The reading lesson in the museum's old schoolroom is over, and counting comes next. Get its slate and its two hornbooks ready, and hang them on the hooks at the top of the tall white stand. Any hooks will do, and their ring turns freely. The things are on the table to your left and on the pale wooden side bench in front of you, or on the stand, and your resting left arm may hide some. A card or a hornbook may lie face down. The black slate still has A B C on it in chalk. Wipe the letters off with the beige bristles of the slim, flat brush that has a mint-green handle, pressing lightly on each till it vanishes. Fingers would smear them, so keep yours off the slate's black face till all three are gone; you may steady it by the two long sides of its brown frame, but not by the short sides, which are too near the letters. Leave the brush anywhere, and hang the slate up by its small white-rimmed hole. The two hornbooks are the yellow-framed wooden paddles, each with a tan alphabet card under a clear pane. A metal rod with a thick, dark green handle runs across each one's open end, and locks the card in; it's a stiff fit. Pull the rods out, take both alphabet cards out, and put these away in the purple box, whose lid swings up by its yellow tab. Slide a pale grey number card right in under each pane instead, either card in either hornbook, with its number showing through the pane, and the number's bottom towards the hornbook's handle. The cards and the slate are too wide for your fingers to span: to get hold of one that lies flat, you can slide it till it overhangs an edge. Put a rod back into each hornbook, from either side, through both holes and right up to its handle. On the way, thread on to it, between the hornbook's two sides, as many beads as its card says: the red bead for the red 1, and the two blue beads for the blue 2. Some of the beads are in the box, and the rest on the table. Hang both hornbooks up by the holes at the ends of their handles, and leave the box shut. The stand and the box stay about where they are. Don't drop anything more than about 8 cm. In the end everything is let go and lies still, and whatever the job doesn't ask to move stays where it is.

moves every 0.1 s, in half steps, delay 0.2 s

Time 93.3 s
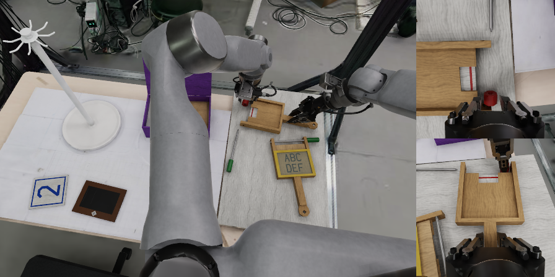C562 R568710383451587511523501597022e641595305 L536713401507598518404502529032e485579335

L500440496
L498424499
L489444474
L484468444497500501500
L484482438
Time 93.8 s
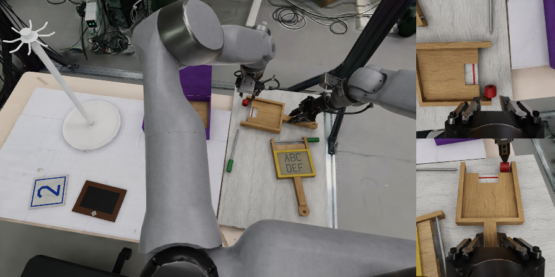C562 R568710383451587511523501597022e641595305 L536703400507598518404502529032e483573333

L481490441497500501500e462476487
L475496434496498500500e460480486
L480500427
L487498456
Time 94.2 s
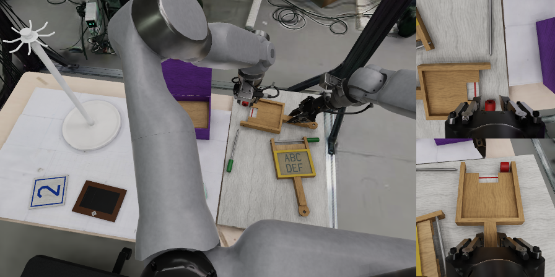C562 R568710383451587511523501597022e641595305 L533700388507598516404502528032e476566330

R497502501 L482502454497500503500
R493502501 L477500444497500503500
R488502502 L475500428
R489502500 L484500455
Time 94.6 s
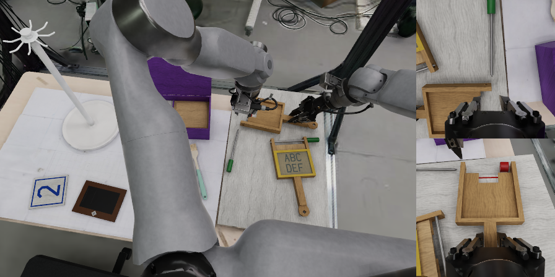C562 R569710383451587511523501597022e641595305 L530700377506599514404502528032e472563328

R491500501 L484500455495500502500
R488502502498502499490 L477500444
R486502503 L474500429496500500500
R487500501 L483502452
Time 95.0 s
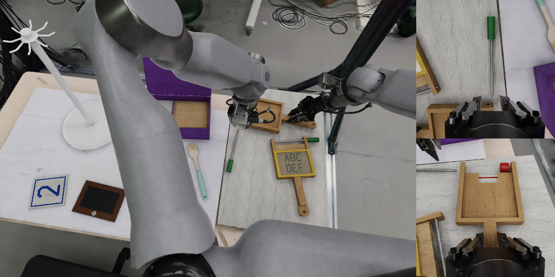C562 R568710383452587511524501597022e640595306 L527700366506599512404502529032e468560326

R496500500 L482500458497500501500e499482491
L478500446499498504500e496478488
R496502499 L476500432
R496502499 L484500453496500500500
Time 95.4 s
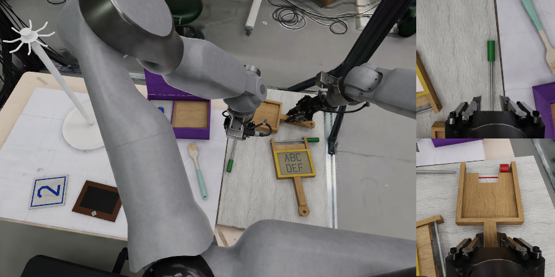C562 R566710384452587511524501597022e640595306 L524700355506599510404503528032e465557324

L484500464
L485500468
L486500464
L487500473497500503500e502490494
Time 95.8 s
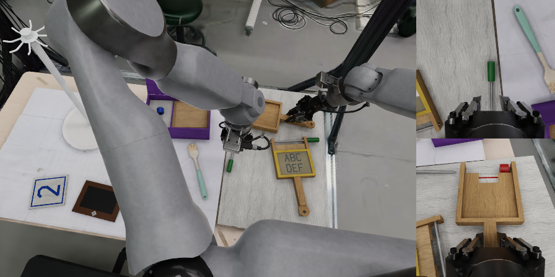C562 R566710384452587511524501597022e639595306 L521701345505600508404503528032e463556322

L488500480e506490496
L491500486
L493500486
L494498489
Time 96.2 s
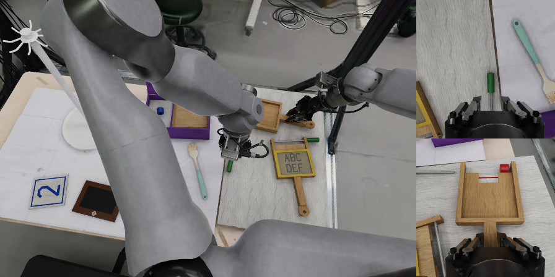C562 R566711384452587511524501597022e639595306 L520701340504600507404502529032e462554321

L492498488
L491500490
L491500490
L493500497
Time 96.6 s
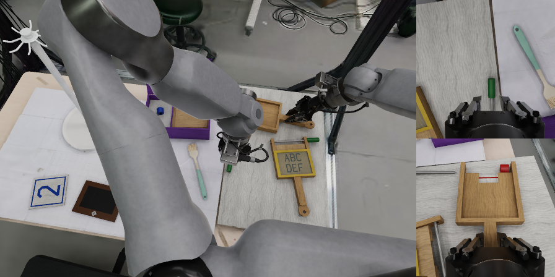C562 R566711384452587511524501597022e639595307 L519701337505600506404503529032e462554321

L494498500
L495498502
L495500502
L495500502
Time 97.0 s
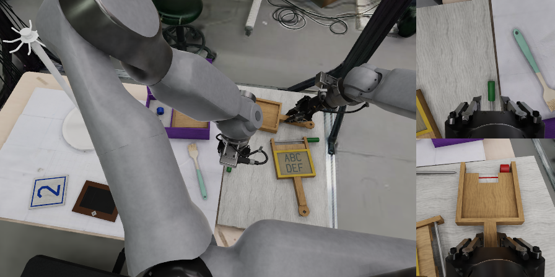C562 R566711384452587511524501597022e639595307 L519701336504600506404502529032e462554321

L495500502
L495500502
L495500502
L497500503
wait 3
L499518504497500501500
L500534506493500501500
L501540503493500501500
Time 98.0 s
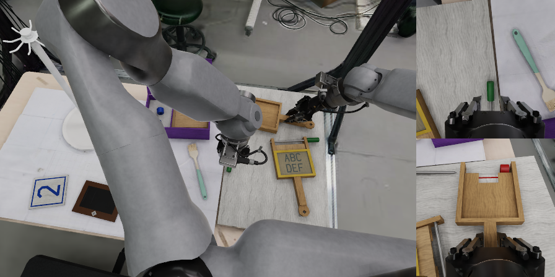C562 R566711384452587511524501597022e639595307 L518701336504600506404502528032e462554321

L500534504495500502500
L500528500
L500516500
L501514498
